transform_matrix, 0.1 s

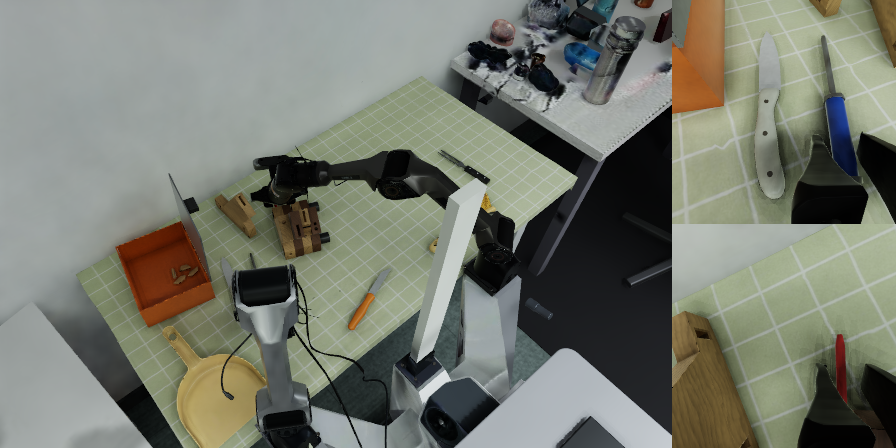R 502 -33 26, 47 -7 -88, -39 -91 -13, 30. L 285 161 19, 68 -25 -69, -35 -94 0, 32. Camera -321 443 1147, 47 -39 -79, -64 -77 0
right matrix: 0.793 -0.390 0.467 0.502 -0.405 -0.911 -0.073 -0.033 0.454 -0.131 -0.881 0.026; gripper: 0.030
left matrix: 0.642 -0.348 0.683 0.285 -0.241 -0.937 -0.251 0.161 0.728 -0.003 -0.686 0.019; gripper: 0.032

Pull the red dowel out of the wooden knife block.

right matrix: 0.789 -0.383 0.481 0.508 -0.406 -0.912 -0.060 -0.033 0.461 -0.147 -0.875 0.028
left matrix: 0.642 -0.349 0.683 0.285 -0.242 -0.937 -0.252 0.161 0.727 -0.004 -0.686 0.019
